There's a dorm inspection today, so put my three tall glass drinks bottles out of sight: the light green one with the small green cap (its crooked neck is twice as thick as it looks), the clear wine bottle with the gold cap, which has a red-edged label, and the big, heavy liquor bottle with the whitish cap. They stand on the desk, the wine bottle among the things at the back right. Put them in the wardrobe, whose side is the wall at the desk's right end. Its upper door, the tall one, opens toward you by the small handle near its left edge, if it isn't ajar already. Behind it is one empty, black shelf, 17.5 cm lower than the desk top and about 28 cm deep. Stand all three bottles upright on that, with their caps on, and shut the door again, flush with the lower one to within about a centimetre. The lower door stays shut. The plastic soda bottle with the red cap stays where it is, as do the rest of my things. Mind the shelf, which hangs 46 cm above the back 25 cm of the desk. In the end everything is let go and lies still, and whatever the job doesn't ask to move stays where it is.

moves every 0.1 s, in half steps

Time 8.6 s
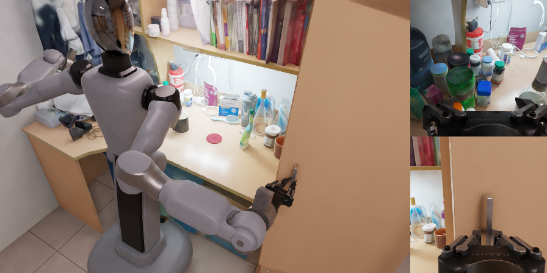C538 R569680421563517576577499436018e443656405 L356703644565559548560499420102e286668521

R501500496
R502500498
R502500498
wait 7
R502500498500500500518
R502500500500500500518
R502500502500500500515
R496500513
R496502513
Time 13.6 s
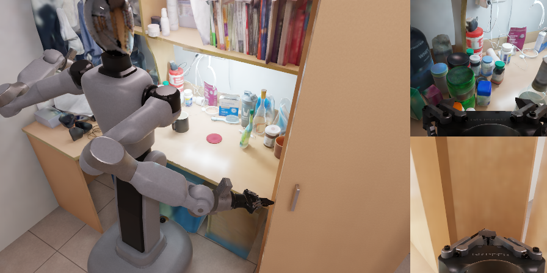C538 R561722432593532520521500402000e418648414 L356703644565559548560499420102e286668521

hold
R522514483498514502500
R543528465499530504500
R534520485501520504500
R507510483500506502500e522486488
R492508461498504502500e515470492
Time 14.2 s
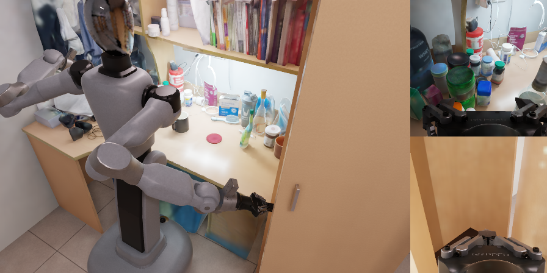C538 R567726425594534506507500400000e422651412 L356703644565559548560499420102e286668521

R482514436497504505500
R481512428
R484508438
R486506435
R487506429e508484497
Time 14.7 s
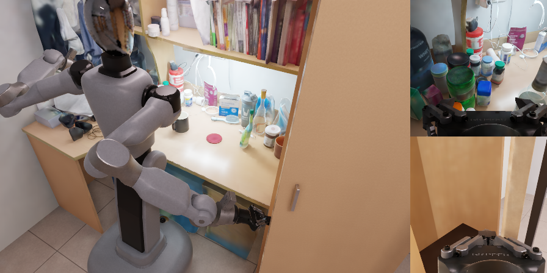C538 R564728412594535507507500400000e422648412 L356703644565559548560499420102e286668521

R485508415e510484496
R488508437496504503500
R492508451
R495506456
R494504450
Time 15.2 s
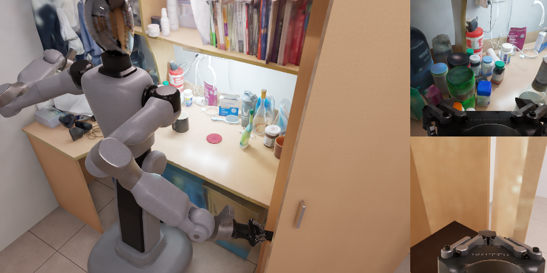C538 R561730398593535505506499400000e423647411 L356703644565559548560499420102e286668521

R496502458
R497502468
R498502474
R499502480
R500500484
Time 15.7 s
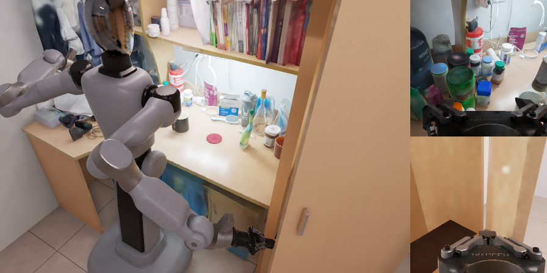C538 R561730392593536505506499400000e424648411 L356703644565559548560499420102e286668521

R500500486
R500500486
R500500486e508492497
R500500486e510492496
R496504488
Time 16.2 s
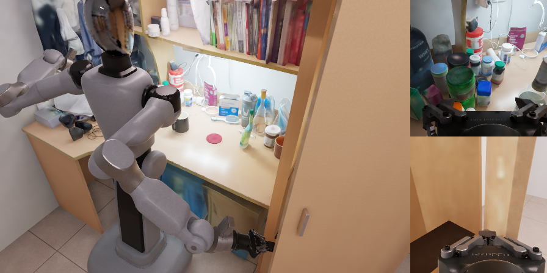C538 R561730389594535505506499400000e425647410 L356703644565559548560499420102e286668521

R497502492
R497502496
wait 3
R490500528500492500514
R483500557502484500513
R480502566502482498511
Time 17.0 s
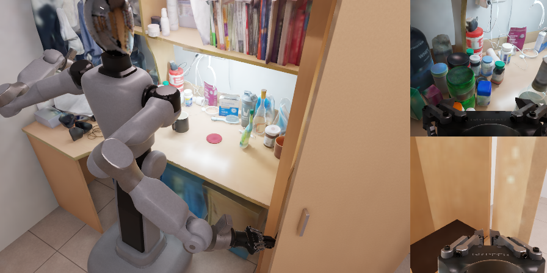C538 R559731396593535512513500401012e425646411 L356703644565559548560499420102e286668521

R480502564502482498517
R478502568502482498515
R478502570502482498510
R476502570502480498517
R476502570502480498515
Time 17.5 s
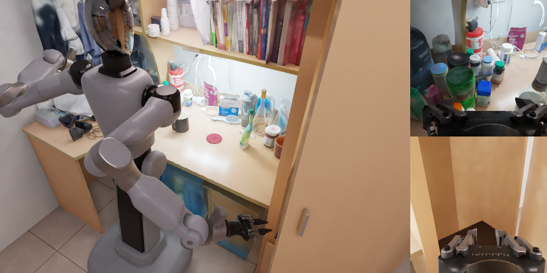C538 R554731414590532529530500405035e423646412 L356703644565559548560499420102e286668521

R478502568502482498510
R478502570502480498516
R479500572502480498515
R478500570502480498510
R479500572504480497516
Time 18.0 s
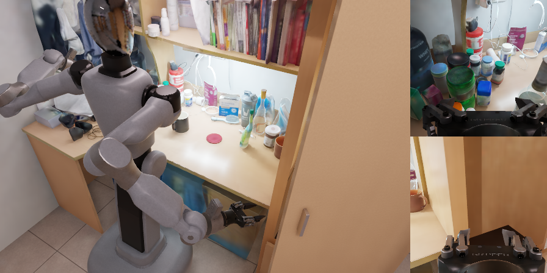C538 R548731432584530545547500412057e422646412 L356703644565559548560499420102e286668521

R479502572502482498514
R481502574502482498509
R483498575504482497514e494518503
R485498575504482497512e494520503
R487494573503482495508
